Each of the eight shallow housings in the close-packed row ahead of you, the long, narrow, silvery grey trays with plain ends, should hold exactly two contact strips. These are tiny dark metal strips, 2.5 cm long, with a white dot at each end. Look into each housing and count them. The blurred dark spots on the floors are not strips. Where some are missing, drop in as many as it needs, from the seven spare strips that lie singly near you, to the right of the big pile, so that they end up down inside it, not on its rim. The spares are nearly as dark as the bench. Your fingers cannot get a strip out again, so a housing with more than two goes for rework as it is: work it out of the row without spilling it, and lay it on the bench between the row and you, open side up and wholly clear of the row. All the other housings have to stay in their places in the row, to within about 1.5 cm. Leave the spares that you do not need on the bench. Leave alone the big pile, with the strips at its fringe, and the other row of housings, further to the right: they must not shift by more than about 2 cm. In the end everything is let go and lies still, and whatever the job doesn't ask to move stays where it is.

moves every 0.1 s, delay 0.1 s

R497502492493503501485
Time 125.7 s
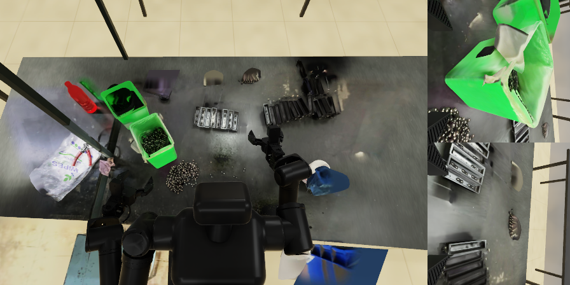C568 R564764377489559580599500514108e581758258 L419767320521557579596501473108e426724188

R494504485487507502485
R492501482486508502472
R492508473482509502479e510493528
R489512464479511503472e539484517
R486516457476511503480e580464513
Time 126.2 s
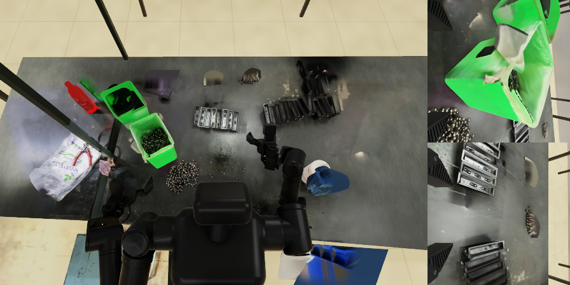C568 R560767371493569572600503506082e581757265 L419767320521557579596501473108e426724188

R488526450472511502472e600444516
R491533448472510499480e591432524
R493532452475510498473e568433530
R493528457478509498481e544441532
R493522466482507499481
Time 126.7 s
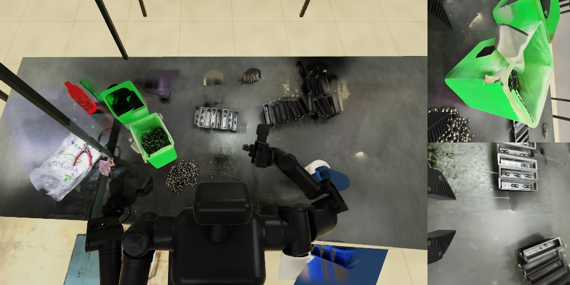C568 R552776351499591541598509484042e615734276 L419767320521557579596501473108e426724188

R490518472485506500489
R490517476486506501494
R492515480488505501500
R495511485491505500500e499489513
R496509488491505500500e498491513
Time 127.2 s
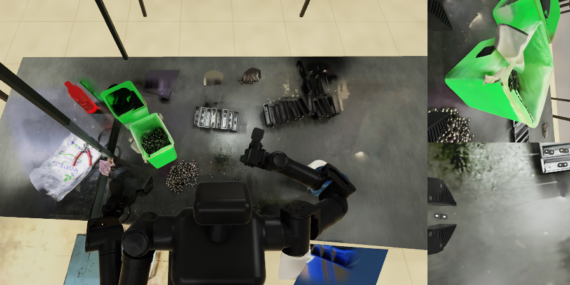C568 R547785337500599515596504471028e619722286 L419767320521557579596501473108e426724188

R497508492492504500500
R497507494493503501500
R496506494494503501500
R498504496496502500500e500490509
R498504497e502488509
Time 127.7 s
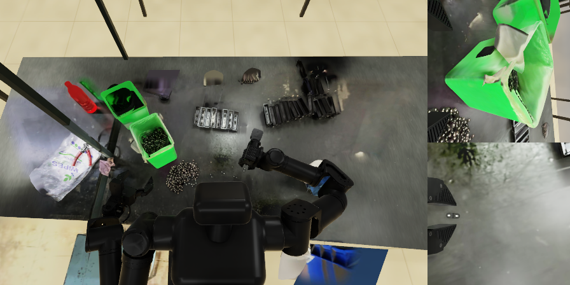C568 R545789332500600502593501464028e618721290 L419767320521557579596501473108e426724188

R500504498500501500500
R499505496
R499505496499500500500
R499504496e501493505
R500502498e501492505
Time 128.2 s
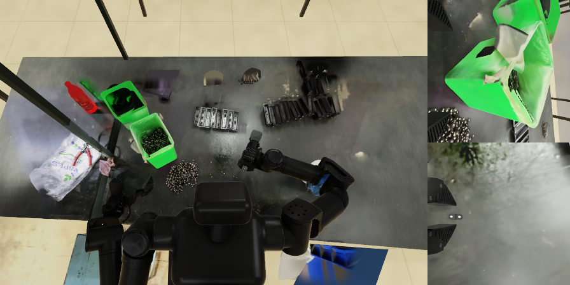C568 R544791331500600501593501463028e618718291 L419767320521557579596501473108e426724188

R502499501
hold
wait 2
R500502501500501500500
R501505501500502500500
R501505500
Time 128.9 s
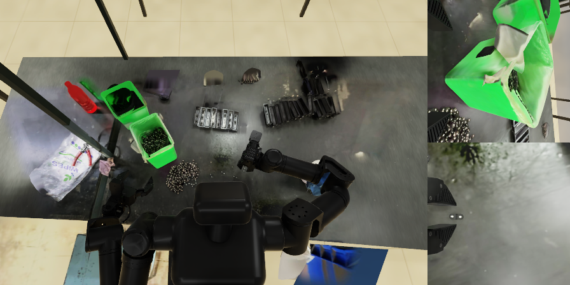C568 R544792331499600500593501463028e619716293 L419767320521557579596501473108e426724188

R501506499500502500500e501493505
R501508499e501491506
R503504501
R502504501500502499500
R502506501500503500500
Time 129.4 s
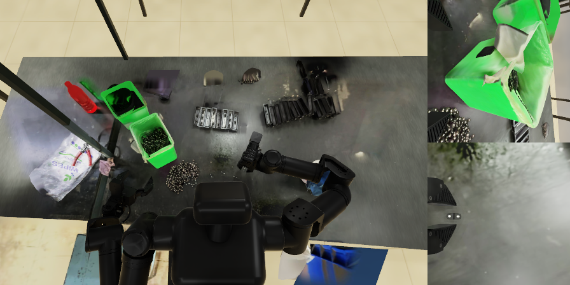C568 R545794331499600500592501460028e619714294 L419767320521557579596501473108e426724188

R501505500
R500505499e499493506
R500506499e499492507
R502506501
R502507501
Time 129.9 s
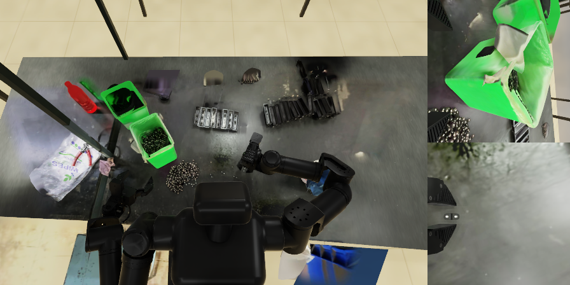C568 R545797331499600500591501458028e619713295 L419767320521557579596501473108e426724188

R501505501
R500504500
R499505499e498495506
R499505498e498494506
R500503501
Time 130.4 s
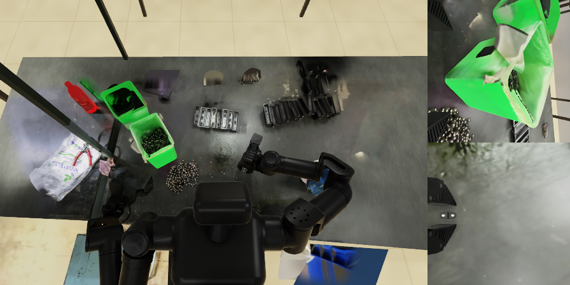C568 R545799331499600500591501458028e619712296 L419767320521557579596501473108e426724188

R499503501
R499504500
R500500500
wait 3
R500501500500500500472
R500501500499500499472
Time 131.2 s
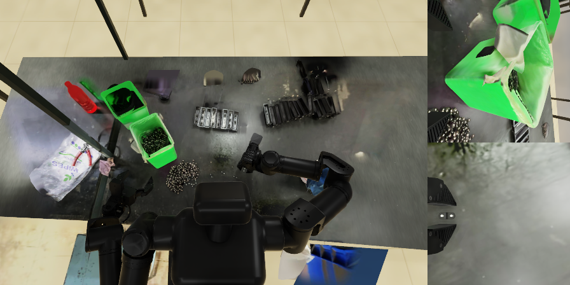C568 R545799331499600500591501458028e618711297 L419767320521557579596501473108e426724188

R500496500499500500481
R499491499500500500493
R500483501501500500493
R499478502501500500493e503485504
R500485503e502488504
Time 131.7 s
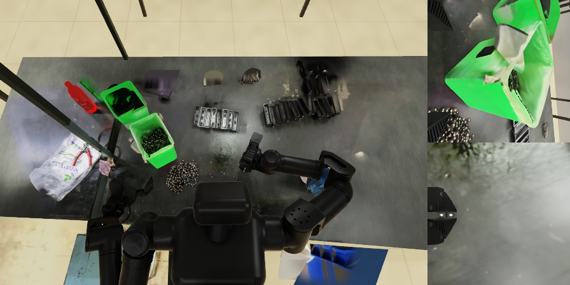C568 R545795331500600499591500458009e619710297 L419767320521557579596501473108e426724188

R500494503
hold
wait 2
R493494510502497499493
R486488521505495499493
R478487528506495499493
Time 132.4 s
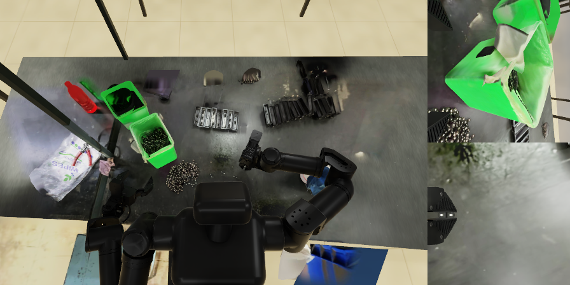C568 R544791333501600502592500460009e617707300 L419767320521557579596501473108e426724188

R477488529506496499493
R477489528505496499493e479491523
R478492529505496499493e478489524
R478494531505496499493
R479495529505497499493
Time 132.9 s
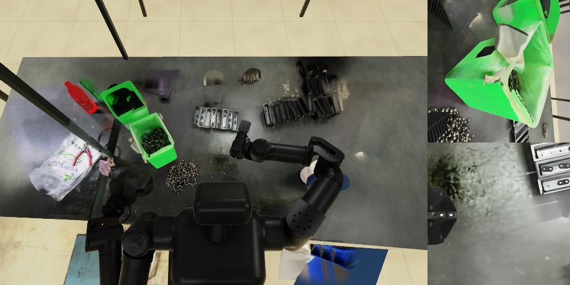C568 R532787347502599511594501467009e607705310 L419767320521557579596501473108e426724188

R480497530505497499493
R481499532504496499493e476490518
R483500531504496498493e476488517
R486500534505496498493
R487503535505496499493
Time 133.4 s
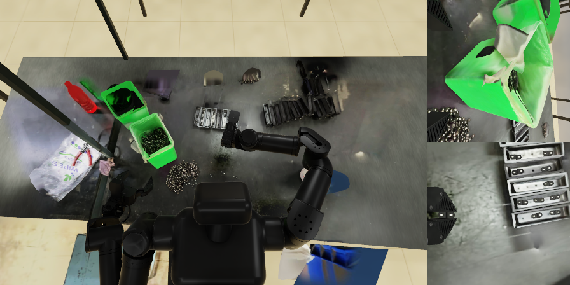C568 R523786363503598518596502473009e596702318 L419767320521557579596501473108e426724188

R489503534505497498493
R492504534504497498493
R493505535504496499493
R496505535505497499493
R498505531504497498493
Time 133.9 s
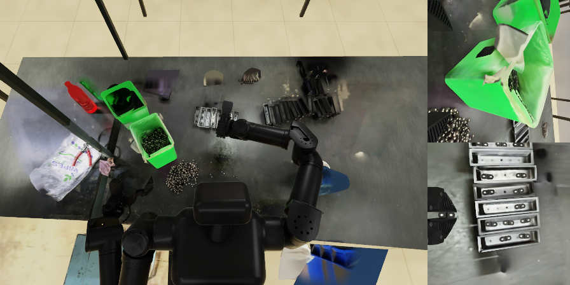C568 R518788378503597525598502479009e587701323 L419767320521557579596501473108e426724188

R499505525504497498493
R500504521503498499493
R500504516502498499493
R500502514
R500502510502498499493
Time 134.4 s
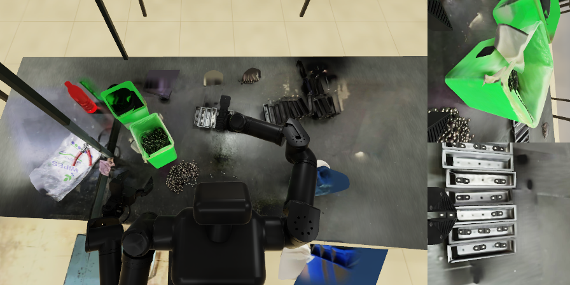C568 R518790391504595532599501484009e580700325 L419767320521557579596501473108e426724188

R500502509503498499493
R501502507503498499493
R500502507502498500493
R500502507502498500493
R501501507502498499493
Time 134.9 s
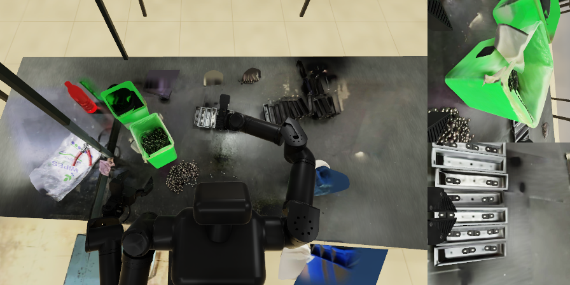C568 R518791396504593536599501487009e578700325 L419767320521557579596501473108e426724188

R500501504
hold
hold
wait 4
R499500500500500500514
R499500500500500500511
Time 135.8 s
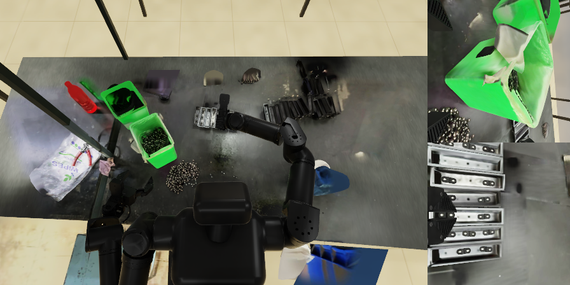C568 R518792397504593537599500489009e578700325 L419767320521557579596501473108e426724188

R500500500500500500508
hold
hold
hold
hold
R510493499500500500491
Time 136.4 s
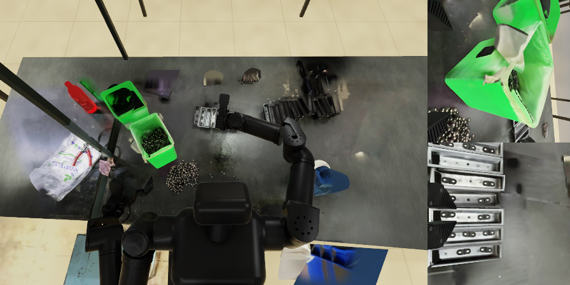C568 R518792397504593537599500489018e578700325 L419767320521557579596501473108e426724188

R520487498500500500491
R519491500500501500485
R510499500500501500489
R505504498
R506505499
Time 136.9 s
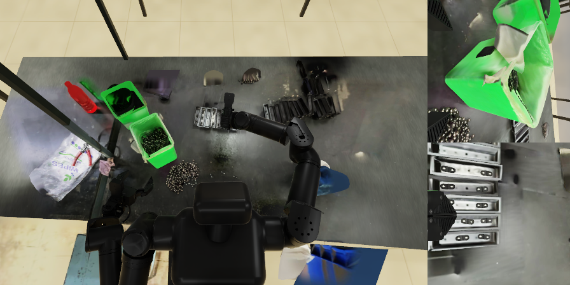C568 R524789397504593537599500489000e583699324 L419767320521557579596501473108e426724188

R507507498
R506507498
R504505498
R502503499
R501502499
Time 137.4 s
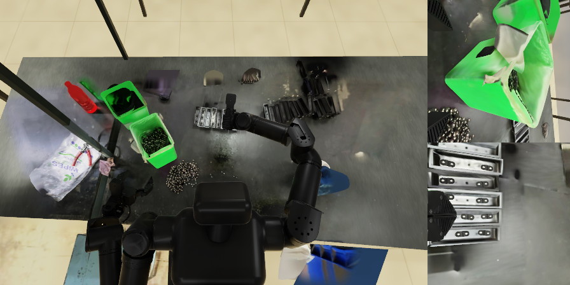C568 R526790397504593537599500489000e584699324 L419767320521557579596501473108e426724188

R501502499
R501502499
R501502499
R501502499
R501501499
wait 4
R501503500
R502506500
R502506500
R501505500
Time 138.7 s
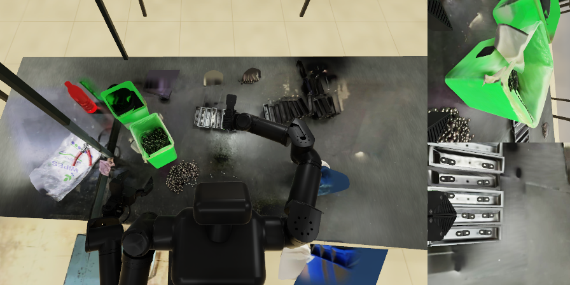C568 R526792397504593537599500488000e584700324 L419767320521557579596501473108e426724188

R500504500
R500504500
R500504500
R499504500
R498504500
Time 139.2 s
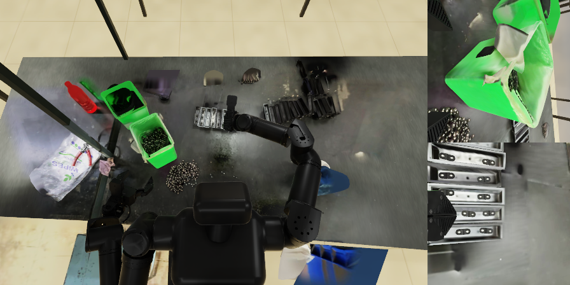C568 R527794397505593537599500488000e584701323 L419767320521557579596501473108e426724188

R498504500
R499504500
R499504500
R500500500
R500500500
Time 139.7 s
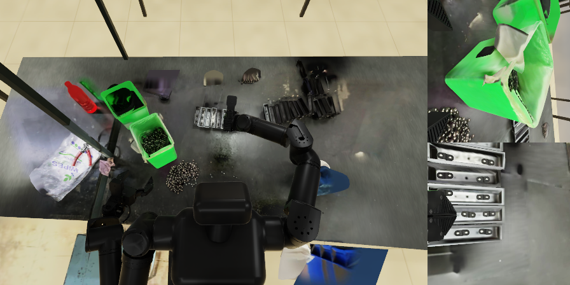C568 R527795397504593537599500488000e584701323 L419767320521557579596501473108e426724188

hold
hold
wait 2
R499501496
R498501492
R498501487
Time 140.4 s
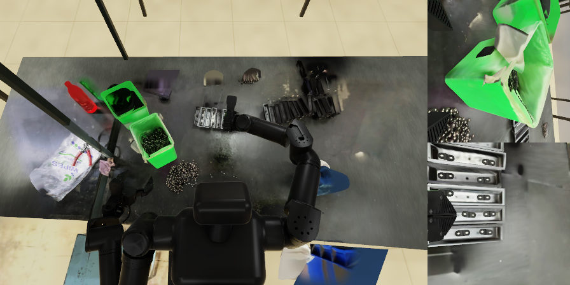C568 R527795396504593537599500488000e584701323 L419767320521557579596501473108e426724188

R499501485
R498501480
R498501476
R497501472
R496501471
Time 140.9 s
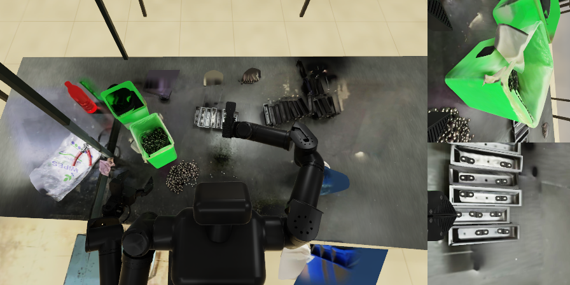C568 R526795387505593537599500488000e589702321 L419767320521557579596501473108e426724188

R496501470e513512491
R496501470e512513490
R495502469
R495501469
R496501469
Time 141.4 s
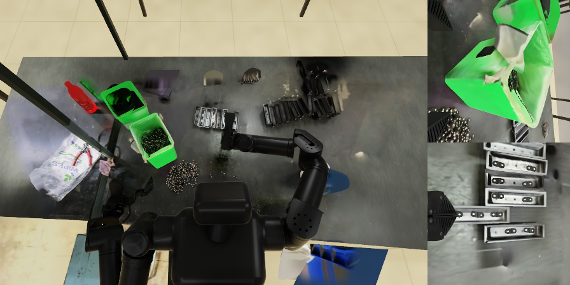C568 R524795372505593537599500488000e594707318 L419767320521557579596501473108e426724188

R497501470
R497501470
R496502470
R496502472
R497501474
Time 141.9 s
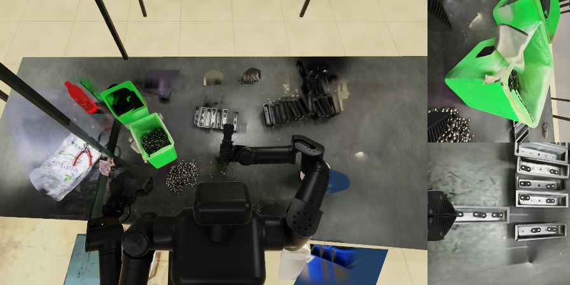C568 R522795358505593537599500488000e597710315 L419767320521557579596501473108e426724188

R499501481
R499502487
R500495494e500491504
R501489497e500486506
R500479502
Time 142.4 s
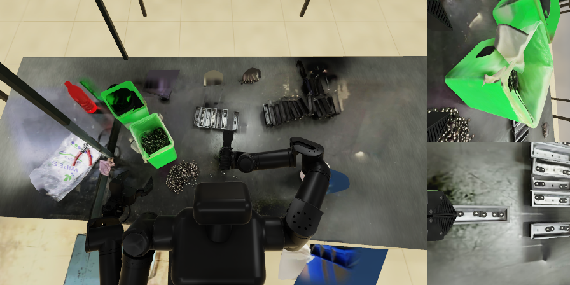C568 R522794350505593536599500488000e598710315 L419767320521557579596501473108e426724188

R499473503
R499481504
R499491504
R500497501
R500497502
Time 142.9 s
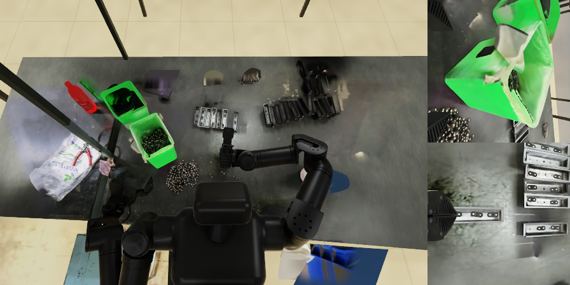C568 R521787351505593537599500488000e598705316 L419767320521557579596501473108e426724188

R500498502
R500499502
R500499501
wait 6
R494493493496494500514
R487486484492487499509
R480487480492486499516
R476494477493487499511e484485512
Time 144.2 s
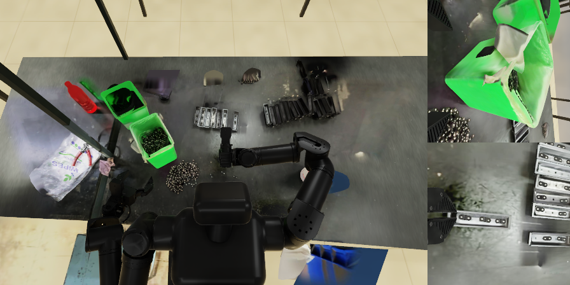C568 R518784346502595530600498499009e598703317 L419767320521557579596501473108e426724188

R478499477494489499508e482486512
R481504478494489498512
R479509474493488498510
R480509476493489499507
R484511479493490499500e480494508
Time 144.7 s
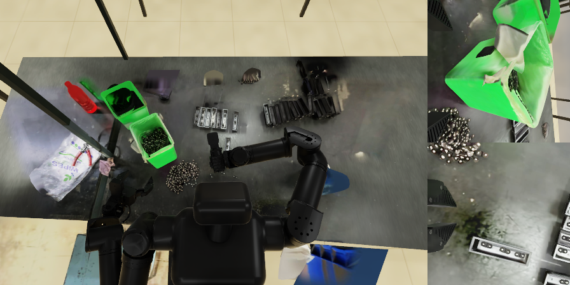C568 R507785334499598518598497520025e589699322 L419767320521557579596501473108e426724188

R487512482494491498500e481493508
R490509488496492498500
R491508490496494499500
R494506492497496499500
R495506492497495499500
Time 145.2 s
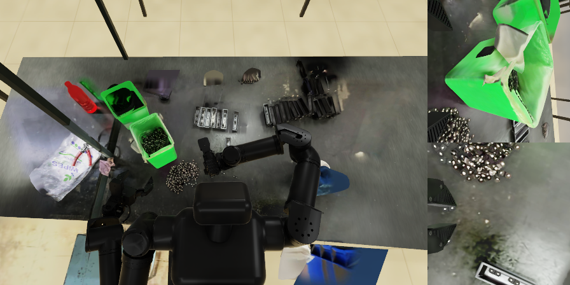C568 R502789327499600509594498533026e582698325 L419767320521557579596501473108e426724188

R496507492496494499500e490494504
R497507494496494499500e490493503
R498506497497494499500
R498506496496495499500
R498505496496495499500
